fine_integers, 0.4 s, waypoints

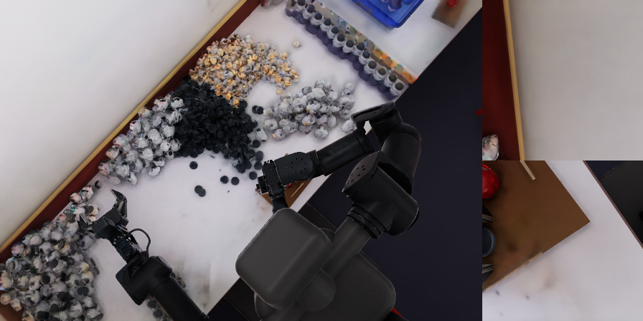R 203 -162 20, 0 0 -100, 55 83 0, 41. L 567 238 168, 96 -13 -24, -15 -99 -3, 107. Camera 175 7 1433, 11 -12 -99, -74 -67 0
20287,-16230,1957,-9045,-30051,9,4100,56735,23811,16770,24180,-2067,18890,10660

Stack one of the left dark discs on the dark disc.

23150,-15678,3457,-9020,-30138,48,4246,56735,23811,16770,24180,-2067,18890,10660
